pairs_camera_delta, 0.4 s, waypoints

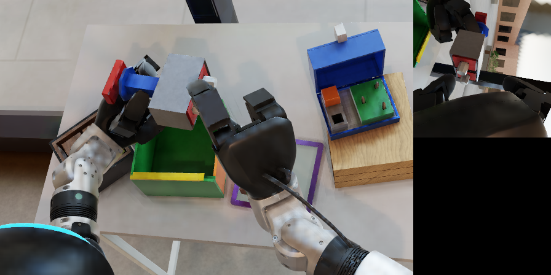R 0 -39 707, -54 -58 60, -41 -45 -80, 64, tips -23 47 131, -26 119 125, -51 43 53. L -79 -65 778, 38 -28 -88, 30 -86 41, 19, tips 19 69 125, 15 90 124, 47 33 51. Camera 854, -23 -41 -88

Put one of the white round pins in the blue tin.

R: position x=-1 y=+1 z=+0 rotation rx=-0.1 ry=-0.3 rz=-0.1 grip=+6 index index_x=+0 index_y=+0 index_z=+0 | L: position x=-6 y=-2 z=-4 rotation rx=-0.6 ry=+12.2 rz=-3.3 grip=-19 thumb thumb_x=+0 thumb_y=+0 thumb_z=+0
